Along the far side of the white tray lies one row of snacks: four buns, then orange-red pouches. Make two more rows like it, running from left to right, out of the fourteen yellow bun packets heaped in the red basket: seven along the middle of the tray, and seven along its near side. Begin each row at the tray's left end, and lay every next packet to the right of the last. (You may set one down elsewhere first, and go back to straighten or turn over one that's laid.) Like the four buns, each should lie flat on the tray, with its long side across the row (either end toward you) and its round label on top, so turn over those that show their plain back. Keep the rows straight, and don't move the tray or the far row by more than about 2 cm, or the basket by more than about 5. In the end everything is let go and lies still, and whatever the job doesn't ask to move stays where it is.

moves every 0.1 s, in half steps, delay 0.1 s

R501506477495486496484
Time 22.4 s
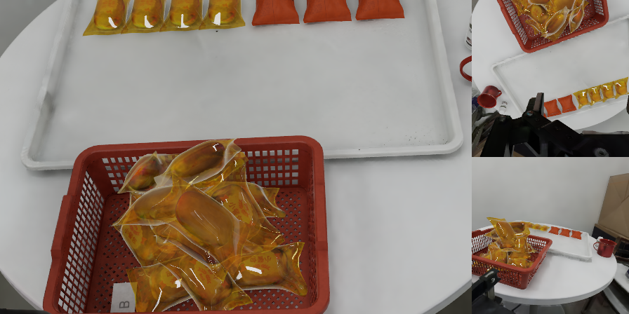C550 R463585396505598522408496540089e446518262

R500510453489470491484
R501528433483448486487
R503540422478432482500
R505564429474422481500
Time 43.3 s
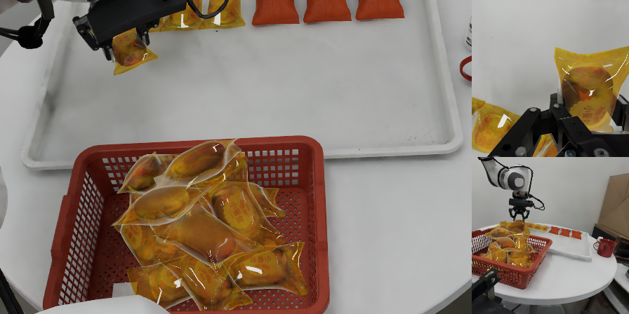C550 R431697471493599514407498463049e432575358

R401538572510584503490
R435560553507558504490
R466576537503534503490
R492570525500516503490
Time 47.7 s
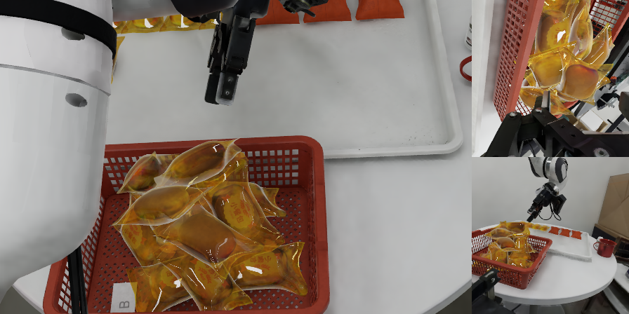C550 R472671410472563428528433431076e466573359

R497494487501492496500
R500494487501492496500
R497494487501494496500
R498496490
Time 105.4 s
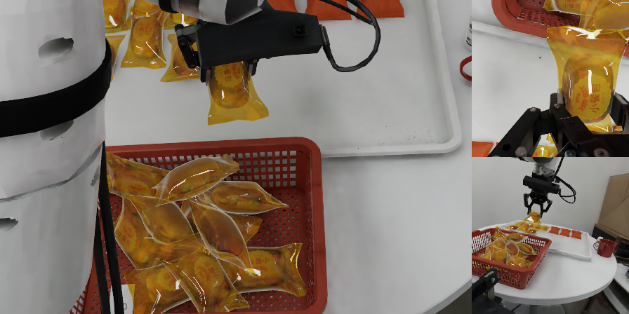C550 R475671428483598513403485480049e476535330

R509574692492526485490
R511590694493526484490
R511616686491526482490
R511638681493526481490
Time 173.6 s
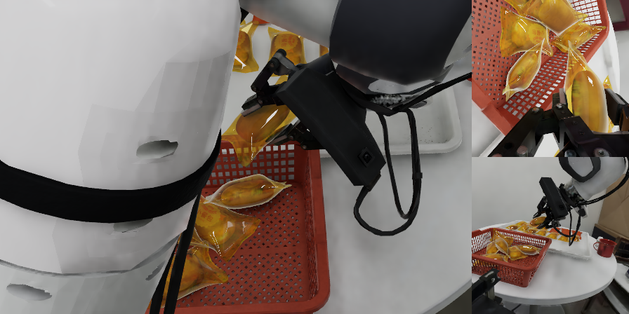C550 R487673404431567528442426535045e498539316

R602500499591470466490
R598508504592472462490
R599514509592474462490e564542457
R593522513591476459490e569556458
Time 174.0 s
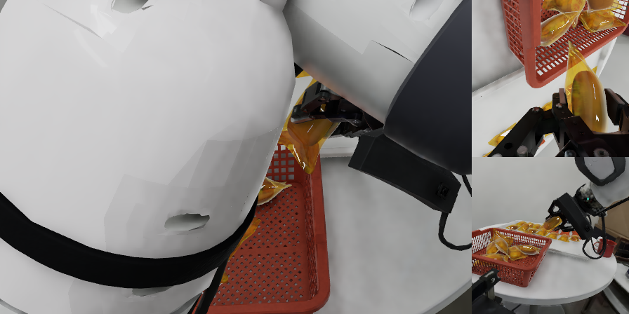C550 R502672402435561545428431491045e505541309

R591530516591476456490
R574548517591478453490
R563564518592480452490
R547592518588486451490
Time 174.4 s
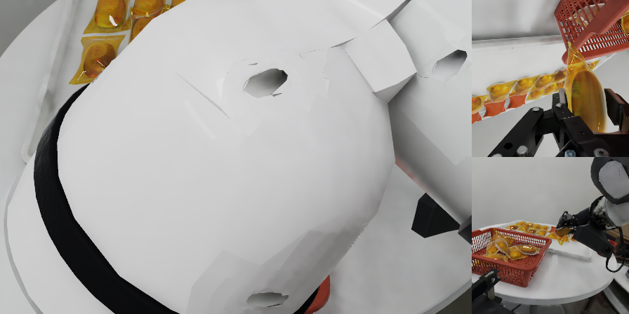C550 R515677402439552560421458456045e515550303

R536612519582490451490
R523614519559496466490
R516606521538500479490
R515580523520504488490
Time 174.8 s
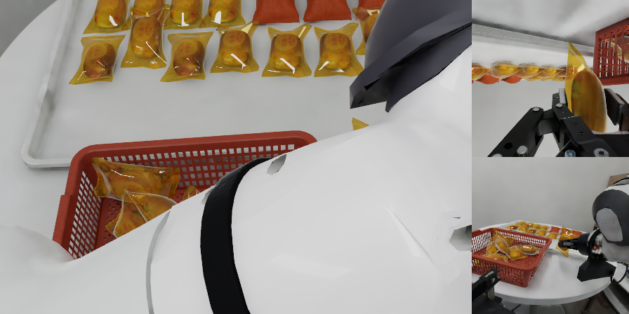C550 R518692402443540572420492441045e526567297

R513556519510504491490e523574485
R513536513508502491490e515550482
R511520509505500491490
R510510503505500494540
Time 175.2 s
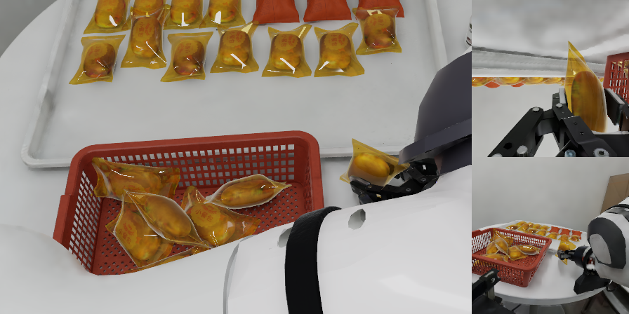C550 R519701404444537574419496441045e530578295

R510504498504500493540e509520471
R513498487502500494540e508512462
R517492480503502497536
R521488468501504498527
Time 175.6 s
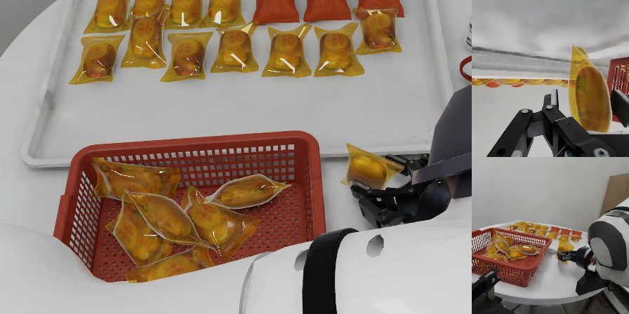C550 R520701405444537574420499441065e531581293

R522486461501502498519
R514484465501502498510
R504482470e502492457
R499464470489498491484e491454467
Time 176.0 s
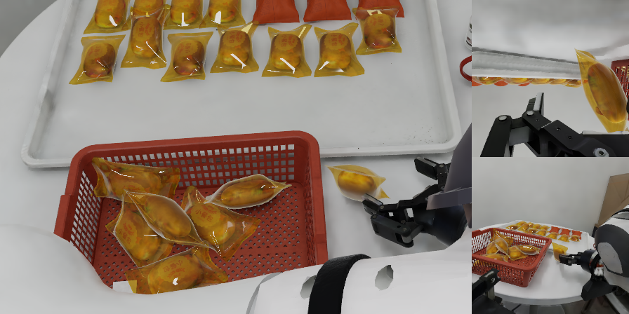C550 R525701401447537576418500442088e531581289

R500446472480496483484
R503452469460496470487
R502458463443494456500
R500470456430490447500
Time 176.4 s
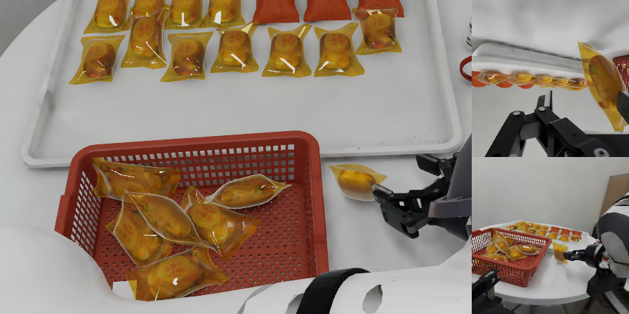C550 R528697400450546573418500443072e530575288

R498478452424488442500
R502482447421488439500
R510484444422488438500
R516488443426490441500
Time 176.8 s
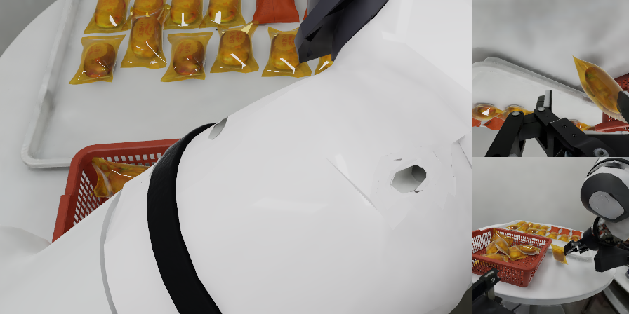C550 R528697398462578550421500439073e519557304

R519490449434494445500
R517488457457498461500
R513486466476500475500
R513488466490502487500
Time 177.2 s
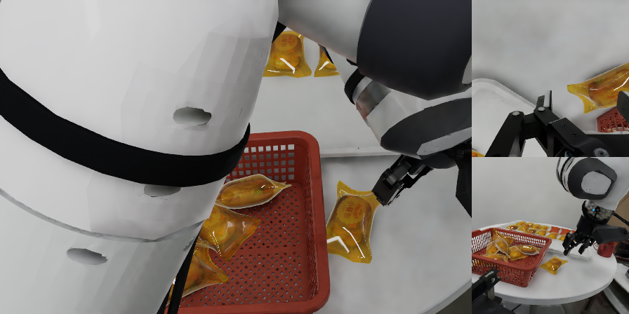C550 R529697395480596521424499435073e501546323

R516490462495502493500
R515490466497502495500
R507488472
R501488480
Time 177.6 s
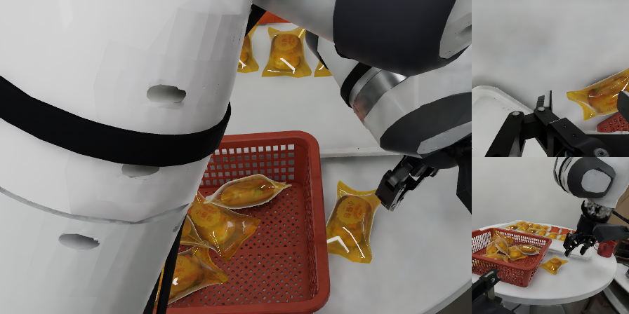C550 R531697392483597519424499435073e499545324

R497488487
R497492495
R498496499
hold
